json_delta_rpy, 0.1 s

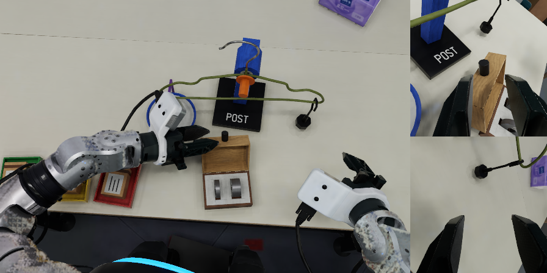R 293 -172 142, 72 23 -66, 70 -21 68, 44. L 303 48 100, 51 -76 -40, -63 -65 43, 30. Camera 82 -9 712, 34 10 -94, 27 -96 0

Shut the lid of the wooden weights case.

{"right": {"position": {"x": 0.9, "y": -1.9, "z": -0.3}, "rotation": {"roll": 0.4, "pitch": -0.4, "yaw": -0.2}}}
